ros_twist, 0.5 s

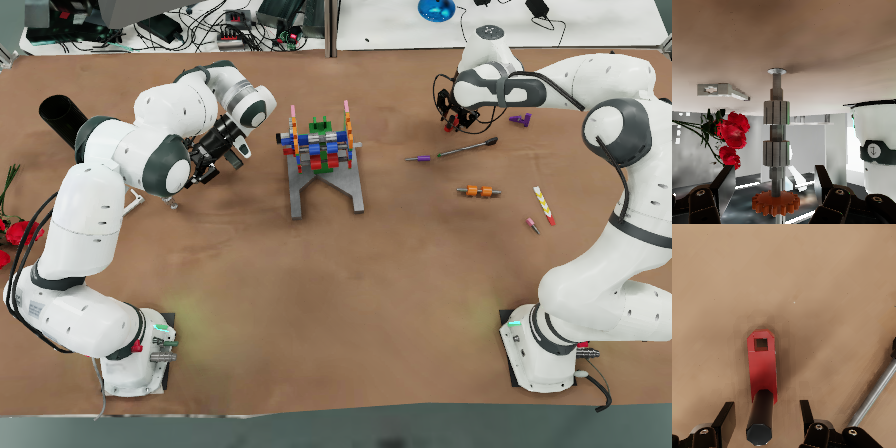R 651 -370 40, -4 3 -100, -71 -70 1, 56. L 426 447 107, -64 73 -25, -75 -66 -1, 63. Camera -177 3 1172, 39 0 -92, -1 -100 0

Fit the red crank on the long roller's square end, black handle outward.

right_twist: {linear: {x: 0.000, y: 0.001, z: -0.024}, angular: {x: -0.01, y: 0.00, z: 0.00}}
right_gripper: {position: 0.056}
left_twist: {linear: {x: 0.000, y: 0.000, z: 0.000}, angular: {x: 0.00, y: 0.00, z: 0.00}}
left_gripper: {position: 0.064}
